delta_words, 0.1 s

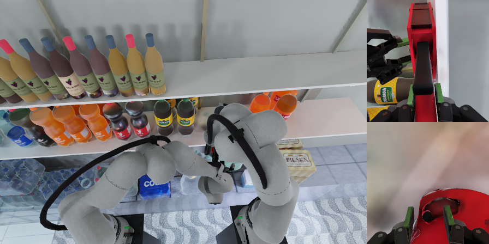R 218 1059 708, 14 91 38, 94 0 -34, 41. L 180 1096 570, 10 1 99, 0 100 -1, 25. Camera 1116, -2 82 57, 100 2 0

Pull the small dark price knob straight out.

R up 1 near 1 tipaway 0 close 4 L right 0 tipaway 0 close 25
